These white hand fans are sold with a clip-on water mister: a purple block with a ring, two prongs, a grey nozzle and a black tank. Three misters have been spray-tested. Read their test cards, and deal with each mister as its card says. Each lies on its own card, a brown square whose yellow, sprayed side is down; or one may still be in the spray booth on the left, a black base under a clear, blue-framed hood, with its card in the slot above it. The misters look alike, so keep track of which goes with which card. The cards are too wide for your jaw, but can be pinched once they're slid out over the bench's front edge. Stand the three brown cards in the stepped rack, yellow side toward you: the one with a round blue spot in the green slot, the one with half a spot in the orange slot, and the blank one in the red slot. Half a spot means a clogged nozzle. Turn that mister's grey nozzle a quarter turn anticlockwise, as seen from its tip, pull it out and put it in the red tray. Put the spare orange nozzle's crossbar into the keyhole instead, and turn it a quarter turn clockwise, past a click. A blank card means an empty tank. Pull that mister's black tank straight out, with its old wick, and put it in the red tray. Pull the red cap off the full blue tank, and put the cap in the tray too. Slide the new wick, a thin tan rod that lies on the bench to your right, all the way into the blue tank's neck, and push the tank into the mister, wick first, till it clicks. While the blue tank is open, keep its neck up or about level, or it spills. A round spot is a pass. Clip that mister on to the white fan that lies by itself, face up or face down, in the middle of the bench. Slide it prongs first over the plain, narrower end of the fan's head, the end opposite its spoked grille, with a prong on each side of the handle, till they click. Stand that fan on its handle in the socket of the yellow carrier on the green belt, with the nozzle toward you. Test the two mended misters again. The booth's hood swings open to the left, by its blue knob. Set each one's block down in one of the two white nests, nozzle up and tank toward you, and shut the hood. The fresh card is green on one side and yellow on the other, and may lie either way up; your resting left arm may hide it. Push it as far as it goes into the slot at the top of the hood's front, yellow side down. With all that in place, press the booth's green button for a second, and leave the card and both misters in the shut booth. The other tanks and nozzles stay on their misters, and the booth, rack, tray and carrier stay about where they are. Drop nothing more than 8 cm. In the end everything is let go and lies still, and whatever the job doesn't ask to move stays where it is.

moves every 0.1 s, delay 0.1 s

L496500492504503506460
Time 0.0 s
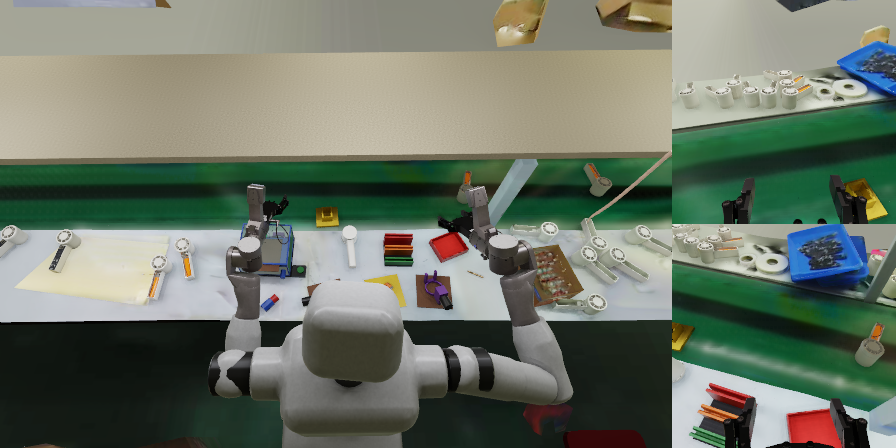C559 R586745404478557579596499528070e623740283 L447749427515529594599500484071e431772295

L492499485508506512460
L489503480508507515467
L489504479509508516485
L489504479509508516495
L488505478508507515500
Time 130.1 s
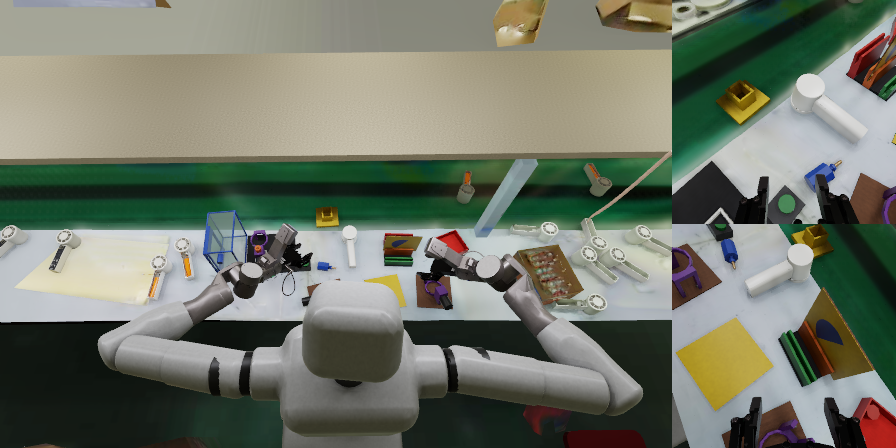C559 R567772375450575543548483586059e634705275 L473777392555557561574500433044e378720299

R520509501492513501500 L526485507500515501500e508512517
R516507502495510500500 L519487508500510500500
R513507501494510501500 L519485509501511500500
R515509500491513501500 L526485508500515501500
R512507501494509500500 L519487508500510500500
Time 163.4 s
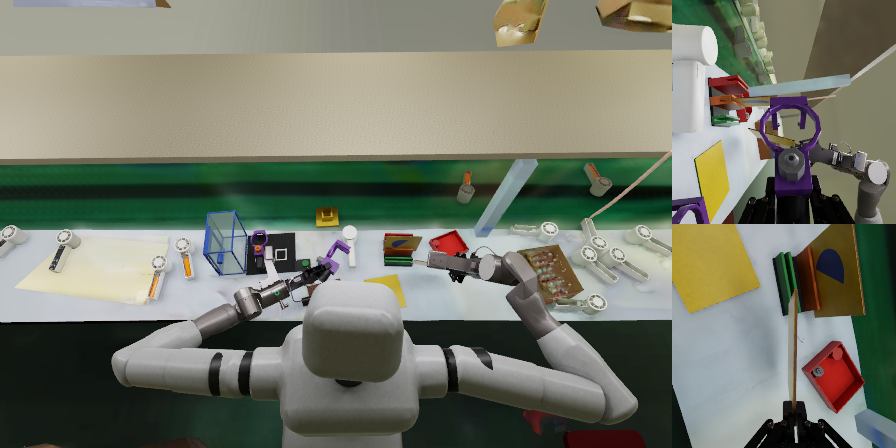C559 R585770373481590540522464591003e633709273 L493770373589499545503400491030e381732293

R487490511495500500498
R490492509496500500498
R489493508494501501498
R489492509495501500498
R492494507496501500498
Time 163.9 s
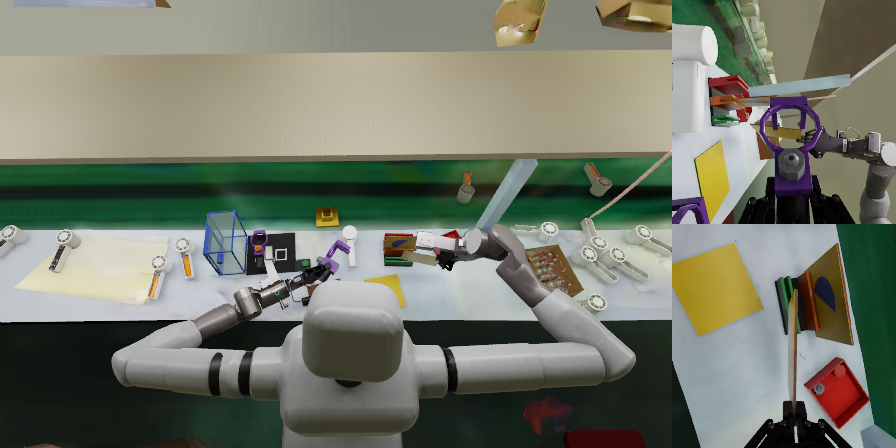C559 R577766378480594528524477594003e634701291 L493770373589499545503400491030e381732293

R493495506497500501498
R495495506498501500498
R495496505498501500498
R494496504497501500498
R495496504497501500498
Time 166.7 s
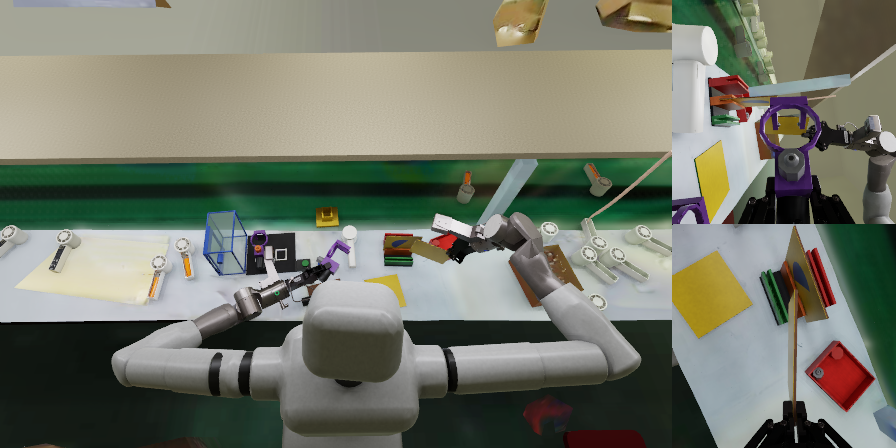C559 R585762380474593525540486591003e634699290 L493770373589499545503400491030e381732293

R495497503501501506498e500510497
R493500502501501506498e500512498
R489503501500500507498e500514499
R486502503500498507498e499514502
R485502503500498506498e498519505
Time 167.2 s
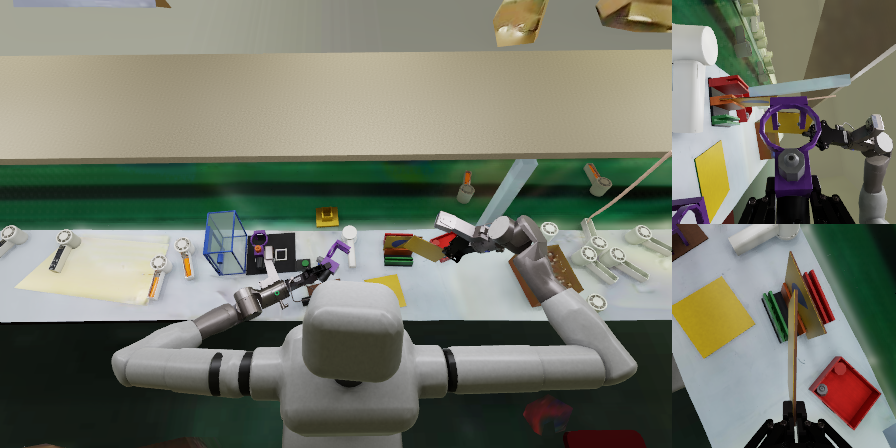C559 R581760382463589528542489590003e634703288 L493770373589499545503400491030e381732293

R479505502500496507498e498526507
R473506501499495508498e497530510
R468505502499494508498e496534514
R464503503499492508498e495536518
R464503502499491507498e494537519
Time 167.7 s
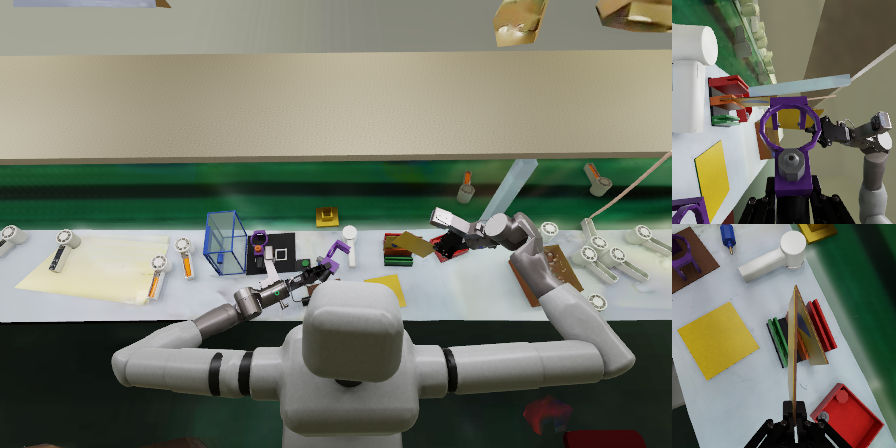C559 R572759384454585527537491592003e634702292 L493770373589499545503400491030e381732293

R471500502500493504498e494536517
R475496503501493502498e493534516
R475494504502492501498e493532518
R477494503502492500498e493528518
R480494503502492499498e493524518
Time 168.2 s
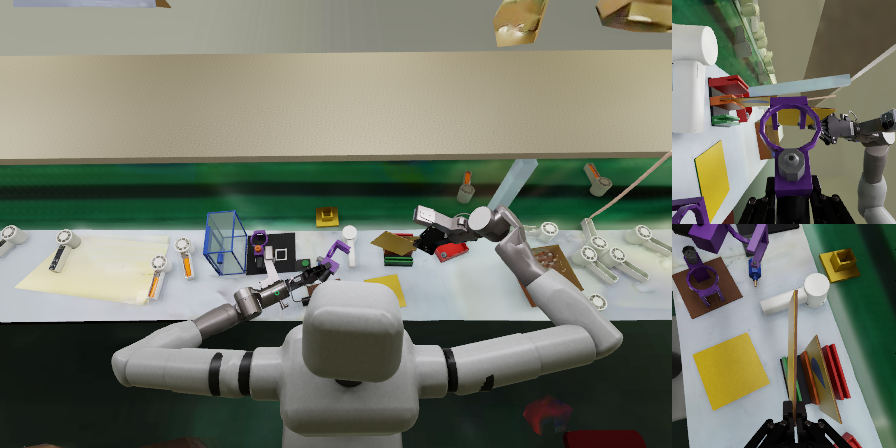C559 R556758386446582520523491597003e632703302 L493770373589499545503400491030e381732293

R482493503502492498498e493519517
R485493503502493497498e493513517
R488494503502494496498e494506515
R492494503502494495498e495499513
R495494503502495495498e495491511
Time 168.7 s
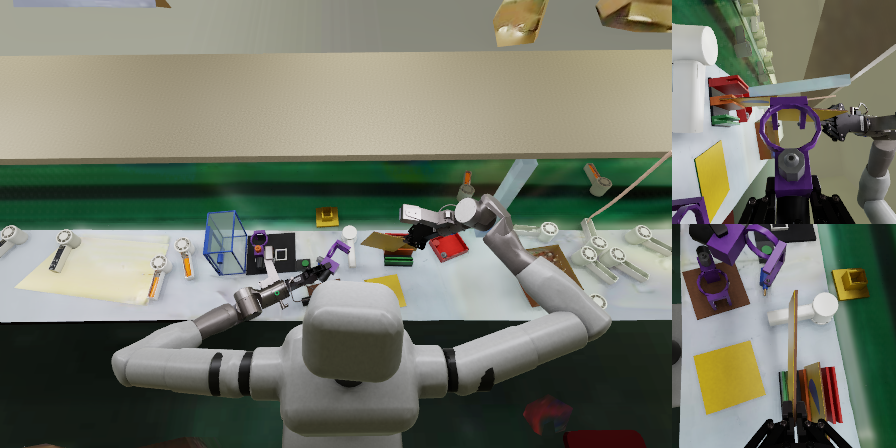C559 R550755388448584516511488599003e629702310 L493770373589499545503400491030e381732293

R499493504503496495498e496483508
R503492505503497494498e496479506
R507491507503498493498e496478505
R509491507503498493498e496477503
R511491506503498493498e496478501
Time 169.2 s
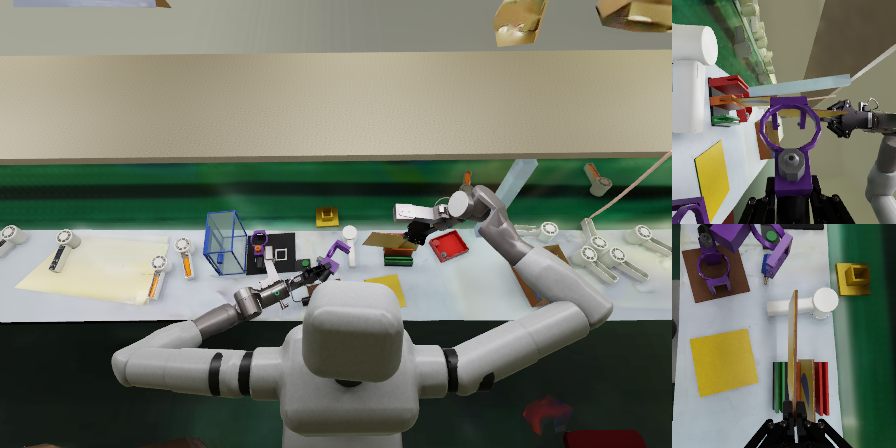C559 R551752389457589516503484599003e627694313 L493770373589499545503400491030e381732293

R513491507503499493498e497479499
R514491507503500494498e497480498
R515491506502501494498e498481496
R516491506502501495498e498483495
R515492505502501495498e498485494
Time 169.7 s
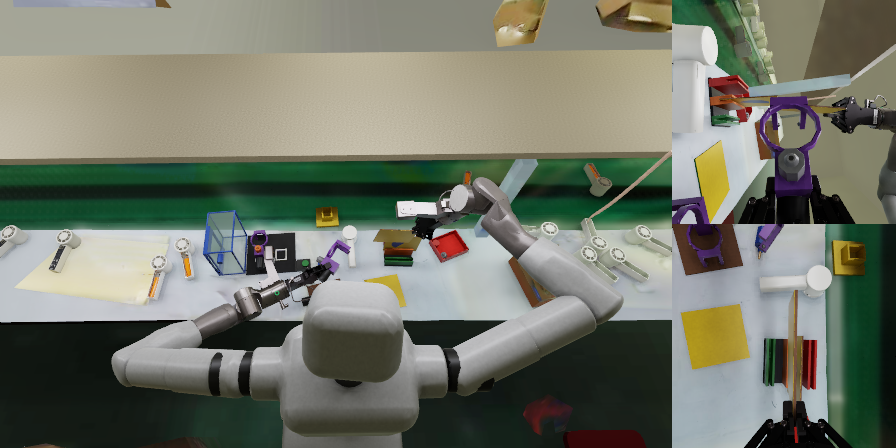C559 R557748392467592519500480598003e626684313 L493770373589499545503400491030e381732293

R514493504502502495498e499487494
R513493503502502496498e499488494
R511494503502501497498e499490494
R509495503e499493496
R506496502501501499498e499495497
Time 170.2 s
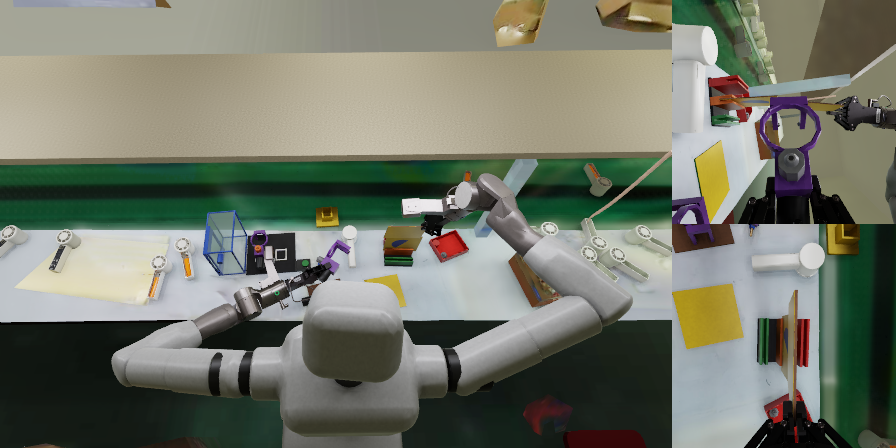C559 R564745393474594522501477597003e625678311 L493770373589499545503400491030e381732293

R504498501e500497498
Re500499499
hold
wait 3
R500500515
R499500530
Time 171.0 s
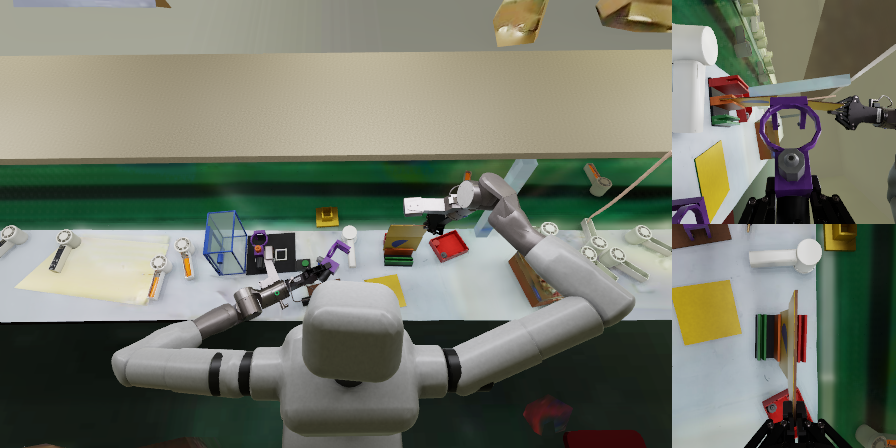C559 R565744395474594523502477597003e624677311 L493770373589499545503400491030e381732293

R499501537
R498502537
R499502522
R497504505
R499516504494500500498
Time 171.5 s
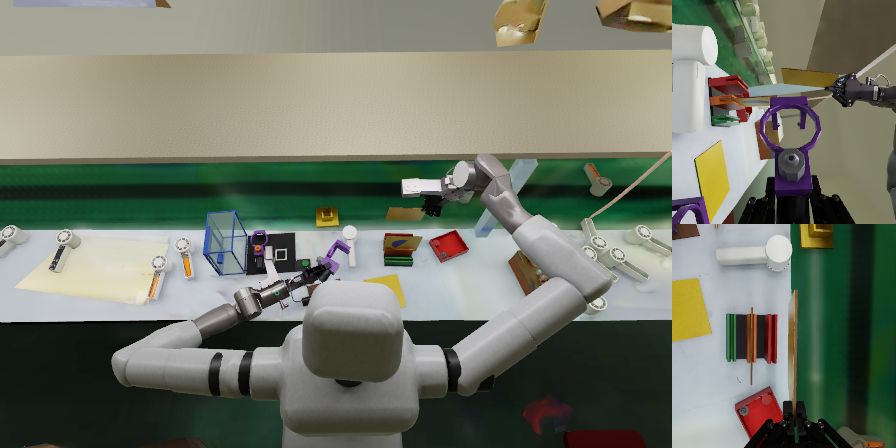C559 R565744409474594523502477597003e619680322 L493770373589499545503400491030e381732293

R500527509490500499498
R499535505492501503498
R498526500494501505498e498537508
R501512499497501501498e499520503
R497501500
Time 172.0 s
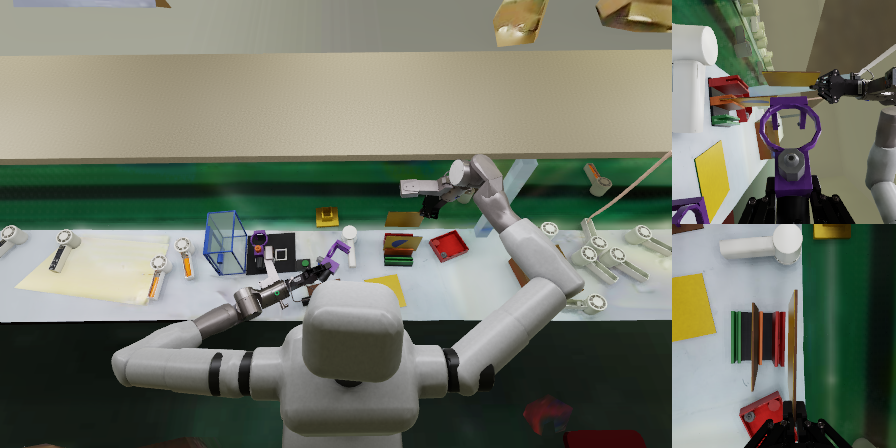C559 R566754411474595515502485599003e618696329 L493770373589499545503400491030e381732293

hold
hold
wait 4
R504484490
R507467480500501500498
R514470475502503499498
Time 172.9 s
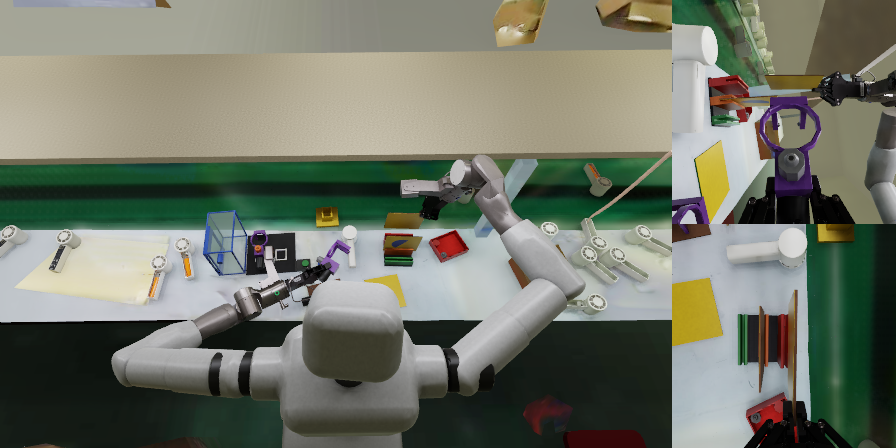C559 R566751408473595513503487599003e620696327 L493770373589499545503400491030e381732293

R519484472502503498498
R519494469501503499498e518490467
R512496480e511491478
R513494481501502499498
R515494474501503498498
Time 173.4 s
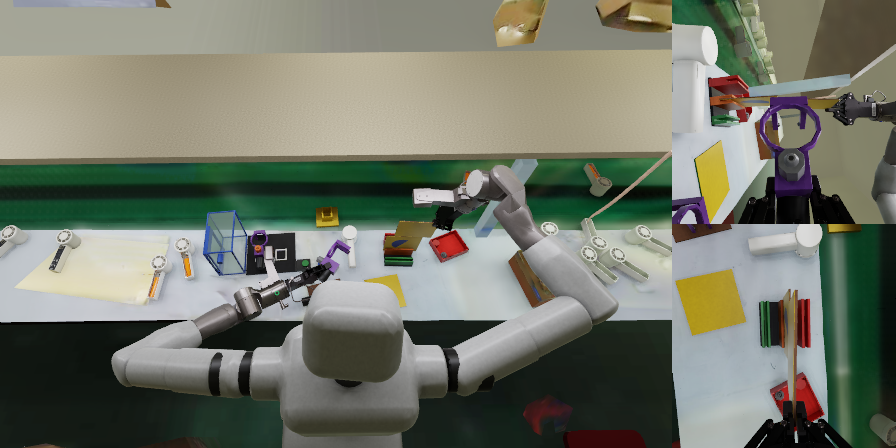C559 R573744394476596516507485599003e627689312 L493770373589499545503400491030e381732293

R517494469501504499498
R511495481
R511494481501502500498
R515494473501502499498
R517492470501503499498
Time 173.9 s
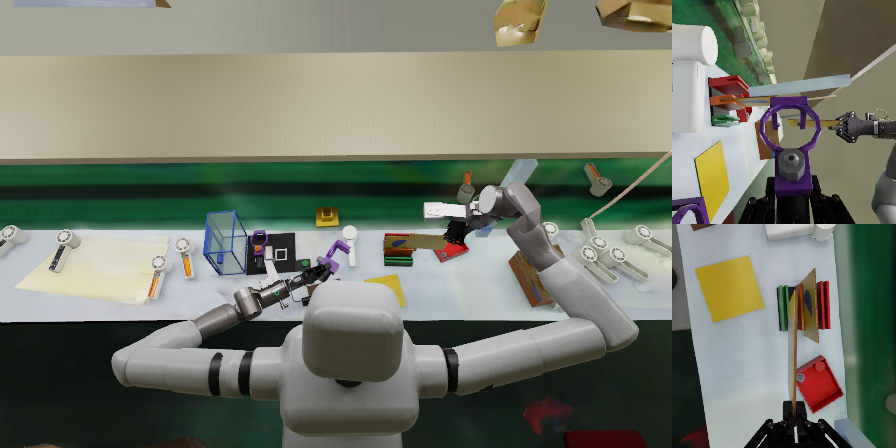C559 R579743381478596517511486598003e631689300 L493770373589499545503400491030e381732293

R511491483502502499498
R513491481503503499498
R516493473502504499498
R512492479502504500498e499487467
R507493491507504500498e498488468
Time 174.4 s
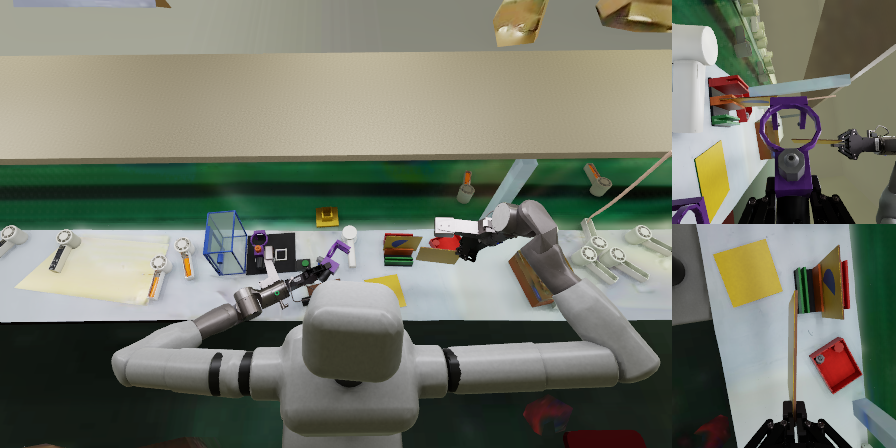C559 R585741368480596518516485598003e633687285 L493770373589499545503400491030e381732293

R505497501512503499498
R494502514515502501498
R488505527517502501498
R489505520511501501498
R487505519510500501498
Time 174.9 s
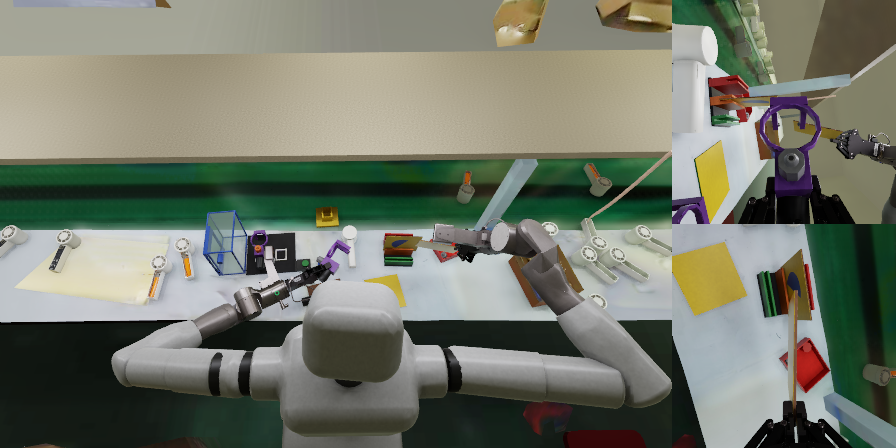C559 R583742376482590541520463591003e632688278 L493770373589499545503400491030e381732293

R485504528513501501498
R484506525511500502498
R483507524500496501498
R482506527490494500498
R477501530490495505498e484565569
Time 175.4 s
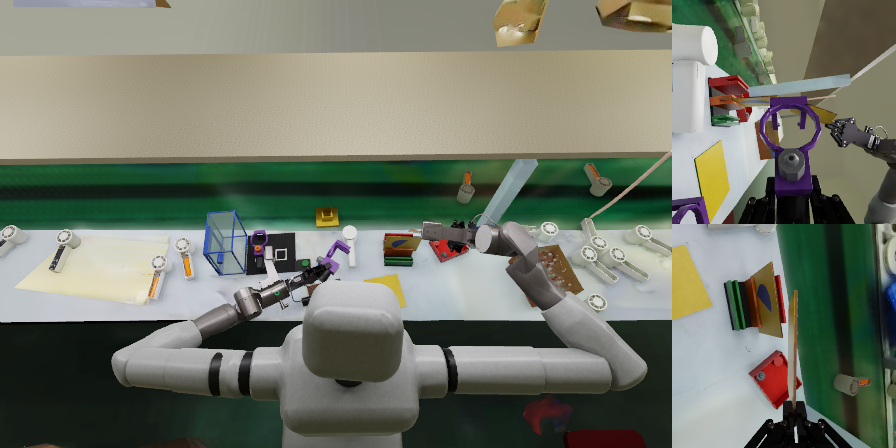C559 R580745387484586549517454587003e634699288 L493770373589499545503400491030e381732293

R472496534489493504498e483507562
R477491536489492500498
R484491533490493499498e485458547
R485491537489492498498e478449550
R486491541488492498498e469444551
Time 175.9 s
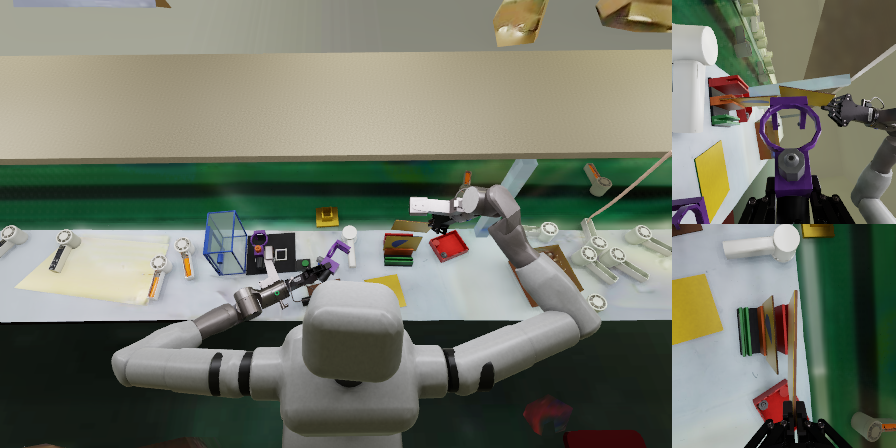C559 R568747400474593525507476597003e626705315 L493770373589499545503400491030e381732293

R490491535491495497498e470453540
R498506524494499497498
R499523514493499499498
R500530509492500500498
R500520505494500500498e488491511
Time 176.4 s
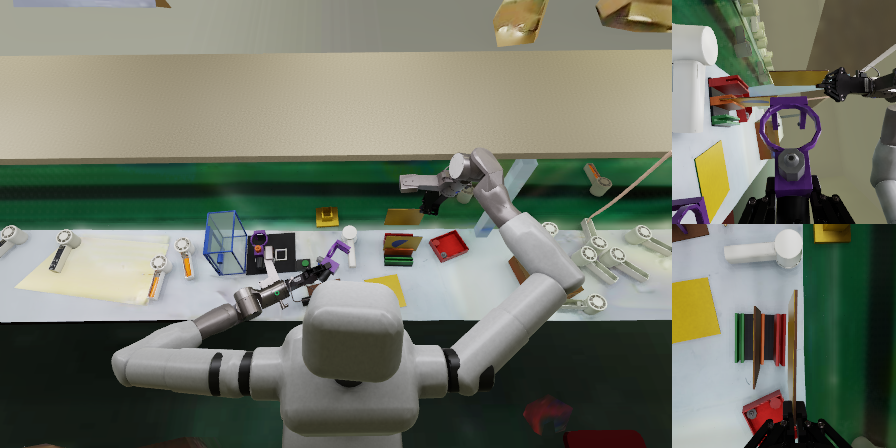C559 R565751412474596511501489599003e616692331 L493770373589499545503400491030e381732293

R500516503495500499498e489487509
R503514506497500498498
R501514506497500499498
R501513504
R500511502498500500498e492492505
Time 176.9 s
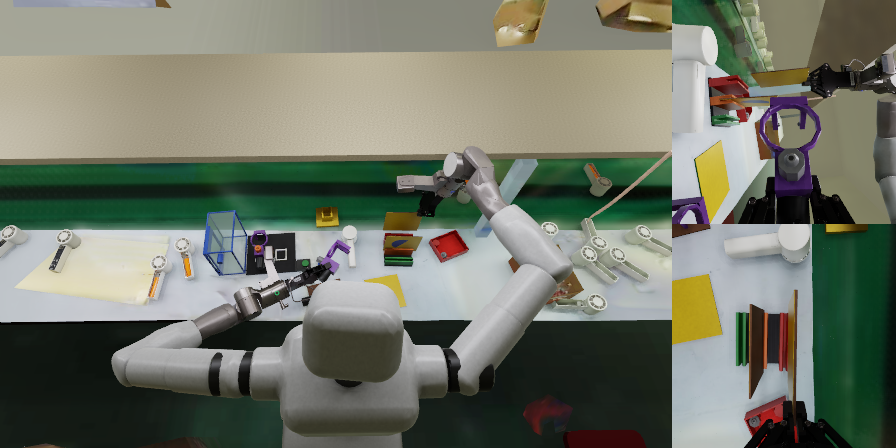C559 R565759414475597503501497600003e611690336 L493770373589499545503400491030e381732293

R500509502498500500498e491489505
R504506504498500499498
R502505504
R501507502498500500498
R500507501e493493504
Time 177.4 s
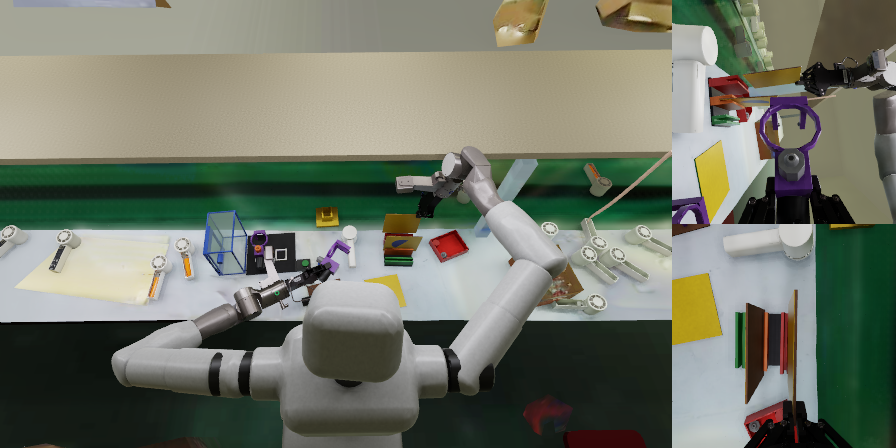C559 R565763414474597500501500600003e608688338 L493770373589499545503400491030e381732293

R500504500e495491502
R503500502
R501498502
hold
hold
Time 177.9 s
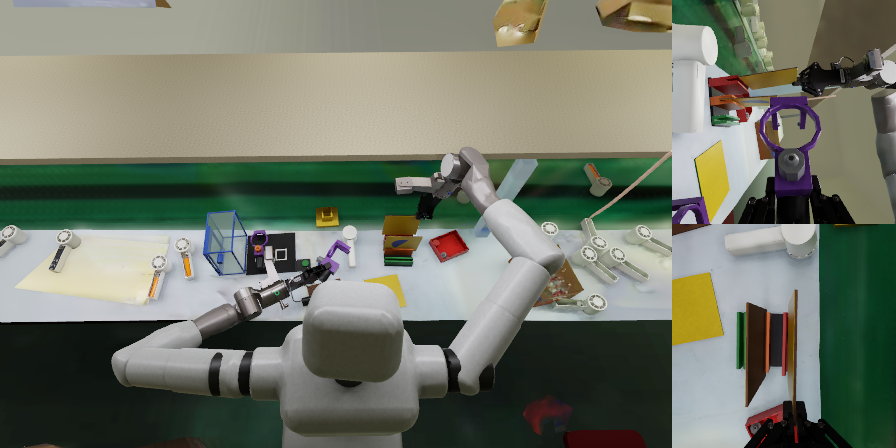C559 R565765414474597498501502600003e606687339 L493770373589499545503400491030e381732293

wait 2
R500501500
R500502498500501500498
R500504497
R501505498
R501505499e496492501
R501506499e495491502
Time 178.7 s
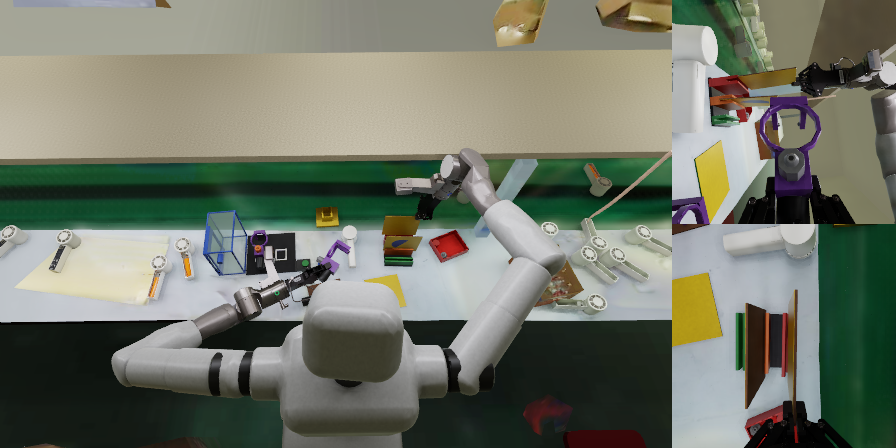C559 R565767414473596499502502600003e606687339 L493770373589499545503400491030e381732293

R503505500
R501506500
R500508500
R500507499
R500503499
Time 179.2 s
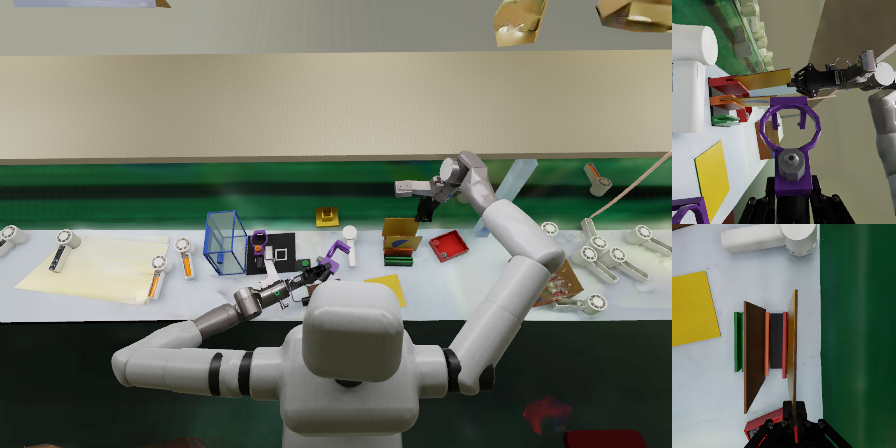C559 R565769414474597499502502600003e605685339 L493770373589499545503400491030e381732293

hold
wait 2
R500504499
R500507499
R500509499
R500507499
